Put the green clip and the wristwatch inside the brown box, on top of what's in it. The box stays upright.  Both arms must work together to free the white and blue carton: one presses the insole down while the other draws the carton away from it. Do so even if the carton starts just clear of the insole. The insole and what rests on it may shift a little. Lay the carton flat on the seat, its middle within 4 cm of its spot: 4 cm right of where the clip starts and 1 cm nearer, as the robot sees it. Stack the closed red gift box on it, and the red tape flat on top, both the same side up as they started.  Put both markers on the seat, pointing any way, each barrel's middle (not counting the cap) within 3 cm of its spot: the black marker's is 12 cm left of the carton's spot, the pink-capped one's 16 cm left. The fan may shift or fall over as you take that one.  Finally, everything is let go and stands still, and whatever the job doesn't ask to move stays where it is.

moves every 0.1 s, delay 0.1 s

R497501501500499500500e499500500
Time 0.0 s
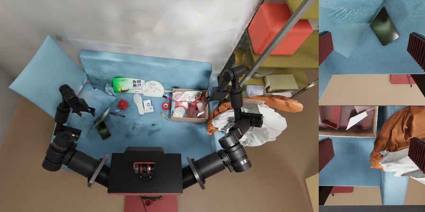C562 R603798409501600499600499498087e636764369 L378810393503600500600497499087e350782354

R489506503500496501500e496502501 L500498502
R478511506499492503500e492504502 L500498502
R466516508499489505500e487505503
R454520509499486506500e483505504
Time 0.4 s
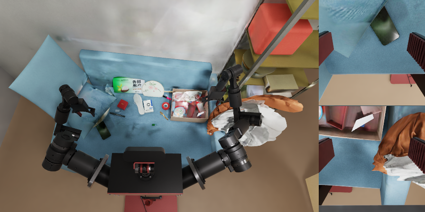C562 R596801412497600499600503508087e634765370 L378810393503600500600497499087e350782354

R445524508499483506500e480505506
R437527507499480506500e477504507
R429529504499478507500e474503508
R423530500500477507500e472503508
